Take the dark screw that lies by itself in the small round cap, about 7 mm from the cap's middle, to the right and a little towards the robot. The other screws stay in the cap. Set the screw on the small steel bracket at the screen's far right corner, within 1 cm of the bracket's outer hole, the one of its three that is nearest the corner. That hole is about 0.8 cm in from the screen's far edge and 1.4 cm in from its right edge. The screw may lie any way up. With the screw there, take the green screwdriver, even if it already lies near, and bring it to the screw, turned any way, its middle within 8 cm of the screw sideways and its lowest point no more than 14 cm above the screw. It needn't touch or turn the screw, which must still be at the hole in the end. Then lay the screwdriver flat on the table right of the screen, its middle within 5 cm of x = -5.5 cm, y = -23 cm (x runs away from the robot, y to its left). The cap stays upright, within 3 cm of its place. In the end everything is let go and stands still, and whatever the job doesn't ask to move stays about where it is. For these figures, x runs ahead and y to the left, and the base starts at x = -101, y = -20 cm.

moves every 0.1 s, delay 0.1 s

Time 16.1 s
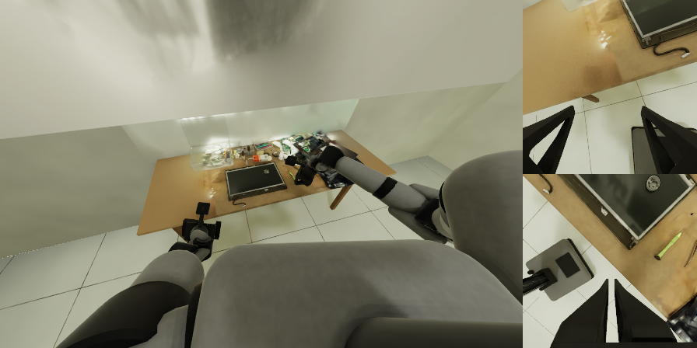C546 R542636364470594517549500587008e598572285 L440651322484568572598521501089e438595209

B516510501
B516510502
B517510502
B517510502
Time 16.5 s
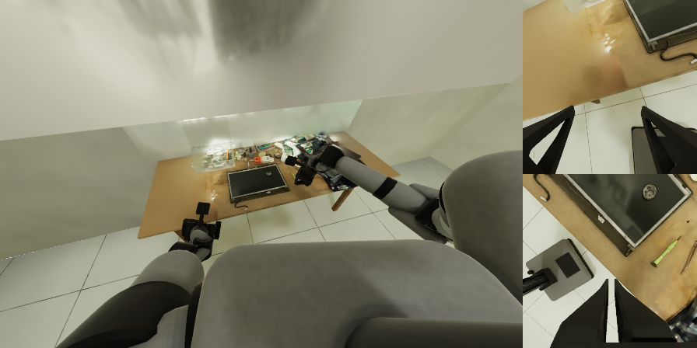C546 R542636364470594517549500587008e598572285 L440651322484568572598521501089e438595209

B517510501
B517510501
B516510502
B516510502
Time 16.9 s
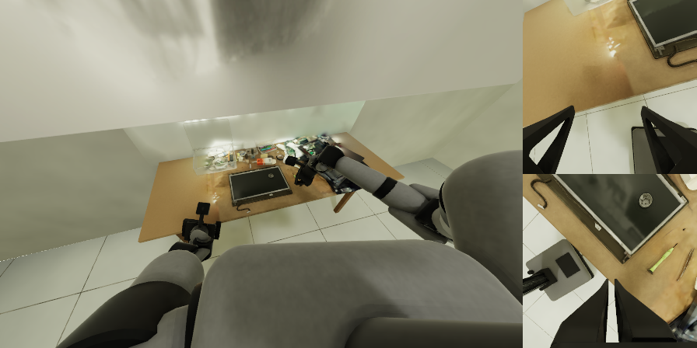C546 R542636364470594517549500587008e598572285 L440651322484568572598521501089e438595209

B516510502
B516510502
B516510502
B516511502
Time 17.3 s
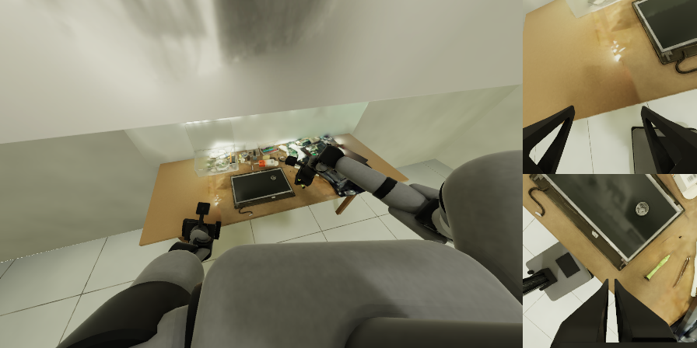C546 R542636364470594517549500587008e598572285 L440651322484568572598521501089e438595209

B517511501
B517510501
B517510502
B517510502
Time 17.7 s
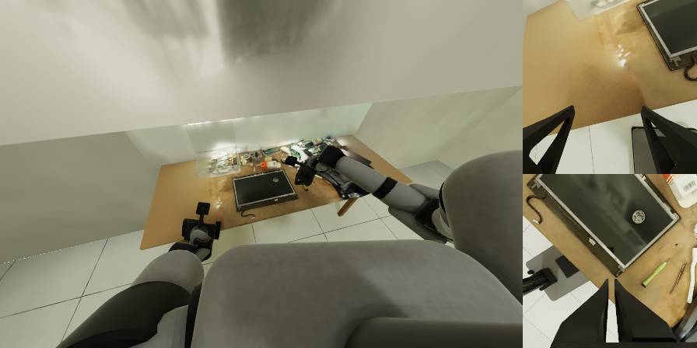C546 R542636364470594517549500587008e598572285 L440651322484568572598521501089e438595209

B516510502
B516510502
B516510502
B516510501
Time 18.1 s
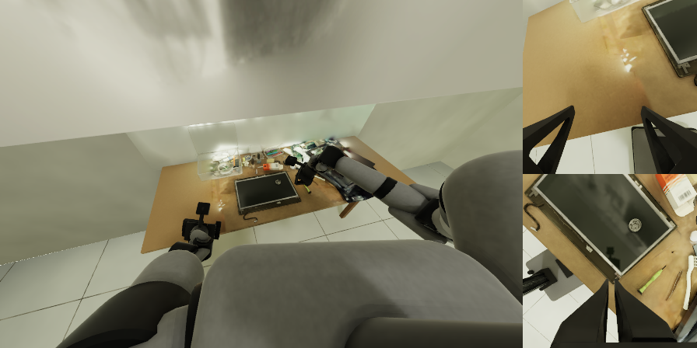C546 R542636364470594517549500587008e598572285 L440651322484568572598521501089e438595209

B516510501
B517510502
B517510502
B517510502
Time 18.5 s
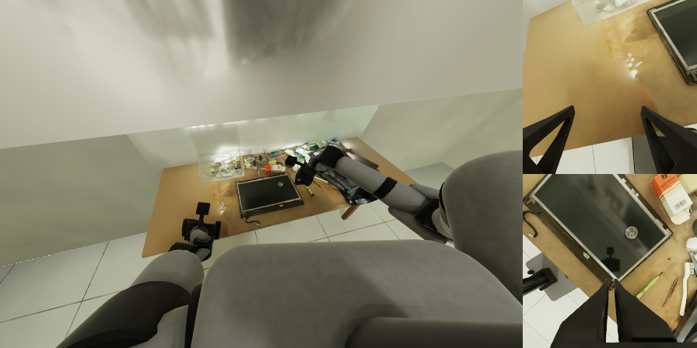C546 R542636364470594517549500587008e598572285 L440651322484568572598521501089e438595209

B516510502
B516510502
B516510502
B516510501
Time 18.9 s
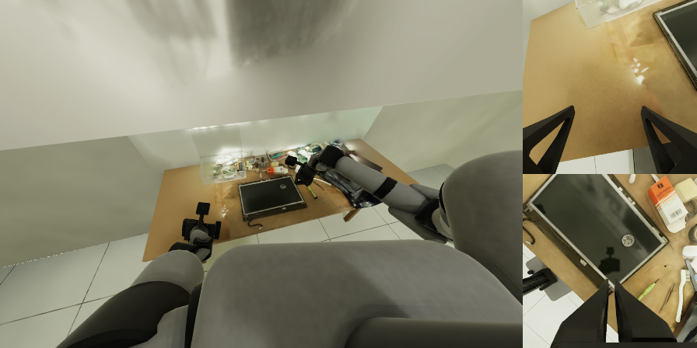C546 R542636364470594517549500587008e598572285 L440651322484568572598521501089e438595209

B517510501
B517510502
B517510502
B517511502
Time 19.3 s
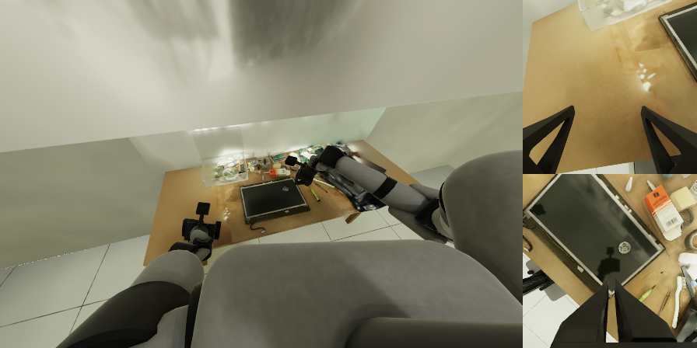C546 R542636364470594517549500587008e598572285 L440651322484568572598521501089e438595209

B516511501
B516510502
B516510502
B516510502
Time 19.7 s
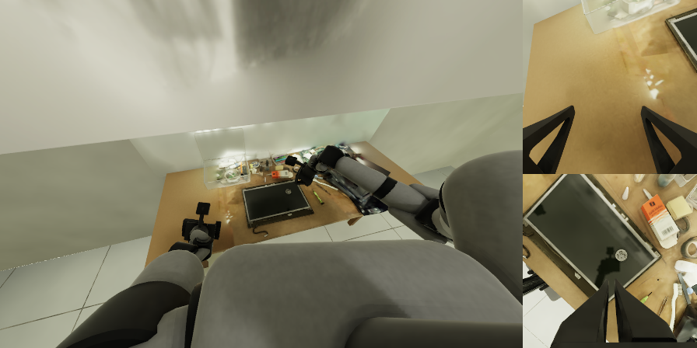C546 R542636364470594517549500587008e598572285 L440651322484568572598521501089e438595209

B517510502
B517510501
B517510501
B516510502
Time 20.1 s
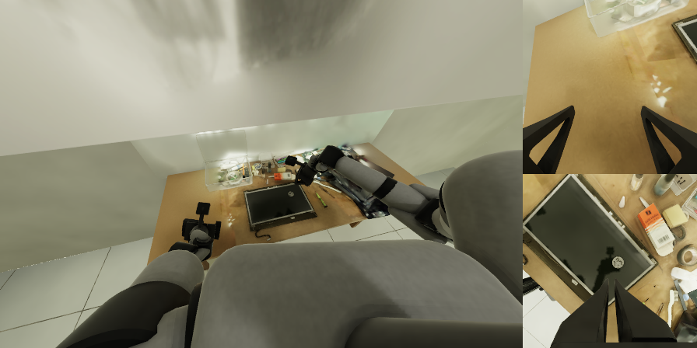C546 R542636364470594517549500587008e598572285 L440651322484568572598521501089e438595209

B516510502
B516510502
B516510502
B517510502
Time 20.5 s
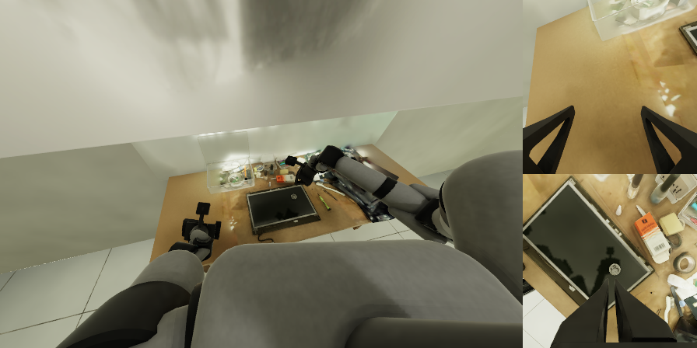C546 R542636364470594517549500587008e598572285 L440651322484568572598521501089e438595209

B517510501
B512508501
B508505501
hold
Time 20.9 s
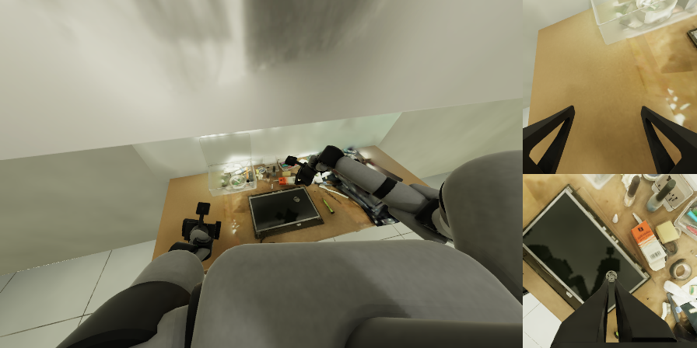C546 R542636364470594517549500587008e598572285 L440651322484568572598521501089e438595209

hold
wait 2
R505507497500498500500
R510515495500496500500
R515524492500495500500
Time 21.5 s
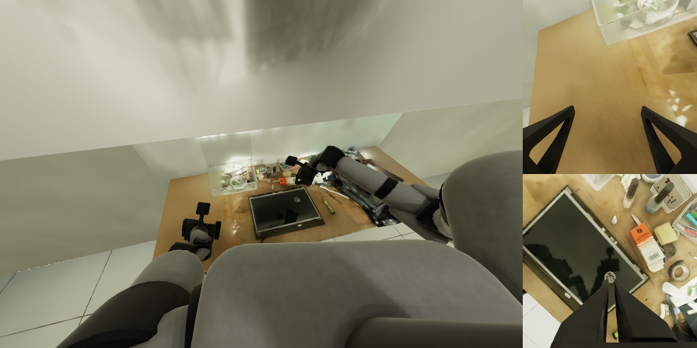C546 R542636364469593517548499588008e599572285 L440651322484568572598521501089e438595209

R517531488499495500500
R514527489499496499500
R508522492499497499500
R503518495
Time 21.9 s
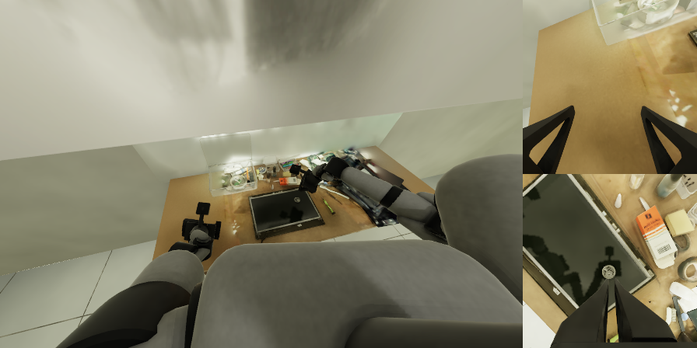C546 R548646361468594516543499591008e601573281 L440651322484568572598521501089e438595209

R502516497499498500500
R502514496
R499511496
R497507497
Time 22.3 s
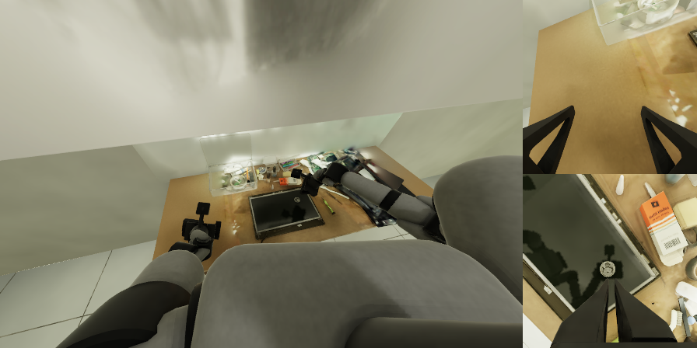C546 R550652361469594515541499591008e601574280 L440651322484568572598521501089e438595209

R497507498
R497507499
R497509499
R498510498
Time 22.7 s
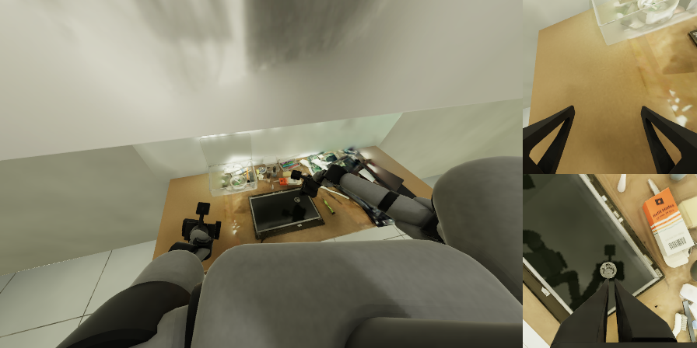C546 R550654360469594515541499591008e600576280 L440651322484568572598521501089e438595209

R497507498
R497504498
R497502499
R498502499
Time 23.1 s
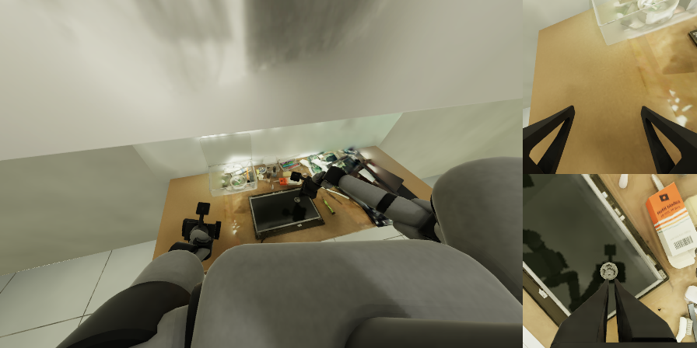C546 R550656360469594514541500591008e599576280 L440651322484568572598521501089e438595209

R498502499
R498501499
R498501499
hold
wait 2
